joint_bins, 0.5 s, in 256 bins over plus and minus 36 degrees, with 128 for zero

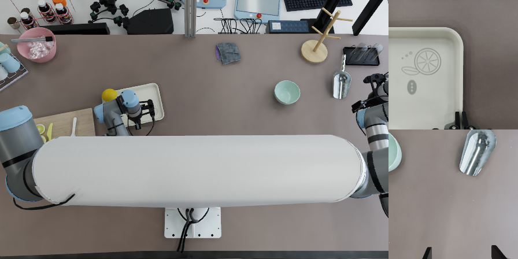R joints 89 -102 102 -86 137 -7, 413 -793 209, 2 5 -100, 18 -98 -4, 88. L joints -35 -110 -96 -105 -112 12, 428 278 26, 0 0 -100, -98 -21 0, 7. Camera -187 21 1591, 35 -2 -94, -2 -100 1

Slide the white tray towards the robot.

128 128 128 128 128 128 255 121 124 136 127 123 134 0
